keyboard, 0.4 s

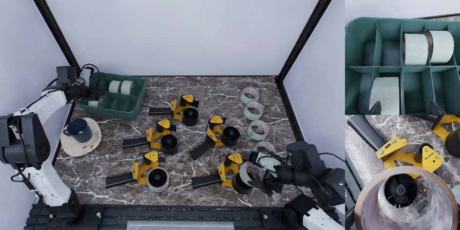R 278 711 244, -56 76 34, 51 -2 86, 87. L -371 716 631, 21 72 66, 97 -9 -22, 57. Camera 860, -2 82 57, 100 2 0

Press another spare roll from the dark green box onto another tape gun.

R> d1 f15 s1 x19 L> a11 f4 w8 i1 j2 x1
